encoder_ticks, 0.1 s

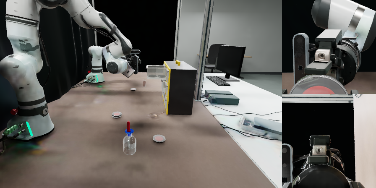R joints 16 10 21 -133 130 123 -67, 440 -12 299, 22 97 -6, 1 -6 -100, 61. L joints 38 100 -85 -131 4 181 96, 438 -4 302, -2 -100 5, -100 2 -1, 68. Camera 557 -1227 462, -3 95 -32, 100 4 1
2232,2165,2281,536,3532,3443,1285,61,2483,3180,1079,552,2098,4109,3143,68

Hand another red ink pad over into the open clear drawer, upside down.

2230,2166,2281,535,3530,3440,1286,21,2487,3168,1070,548,2019,4108,3207,80
